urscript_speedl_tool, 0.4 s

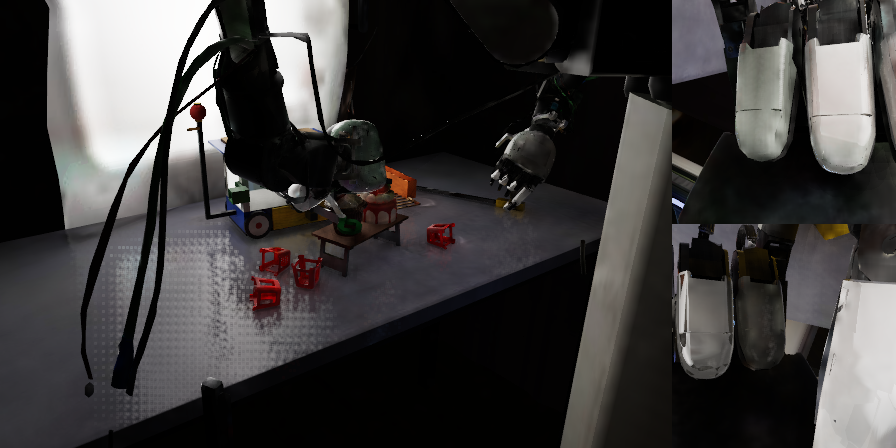R 364 396 1074, 17 98 7, 54 -15 83, 30, tips 41 99 68, 43 43 73, 27 74 5, 41 73 -7, 56 69 -19. L -26 265 747, -18 90 39, 83 -7 55, 42, tips 34 -106 75, 36 -39 78, 19 -74 13, 33 -75 -3, 47 -74 -14. Camera 412, 0 38 92, 100 0 0

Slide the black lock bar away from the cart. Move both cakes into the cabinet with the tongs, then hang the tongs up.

speedl(in_tool([-0.007, 0.007, -0.047, -0.01, 0.00, 0.00]), a=5) # right
rq_move(152) # right
set_thumb([0.000, 0.000, 0.000]) # right
set_index([0.000, -0.003, 0.001]) # right
set_middle([0.000, 0.000, 0.000]) # right
set_ring([0.000, 0.000, 0.000]) # right
set_little([0.000, 0.000, 0.000]) # right
speedl(in_tool([-0.062, 0.084, -0.033, 0.12, -0.18, -0.05]), a=5) # left
rq_move(152) # left
set_thumb([0.000, 0.000, 0.000]) # left
set_index([0.000, 0.000, 0.000]) # left
set_middle([0.000, 0.000, 0.000]) # left
set_ring([0.000, 0.000, 0.000]) # left
set_little([0.000, 0.000, 0.000]) # left
